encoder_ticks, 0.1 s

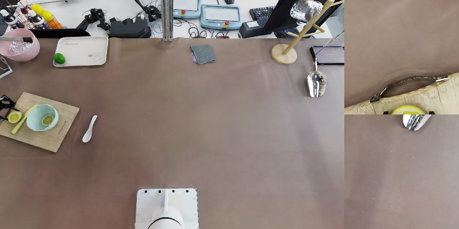R joints 94 -110 113 -94 131 -19, 343 -840 256, 2 -6 -100, 25 -97 7, 88. L joints -69 -90 -70 -131 -132 -85, 475 786 29, 0 0 -100, 82 -57 0, 56. Camera 182 -19 795, 35 -1 -94, -1 -100 0
3121,796,3329,980,3539,1837,88,1264,1023,1250,555,548,1079,56

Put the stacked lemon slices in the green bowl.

3121,796,3329,980,3539,1837,88,1260,1025,1243,562,547,1082,46
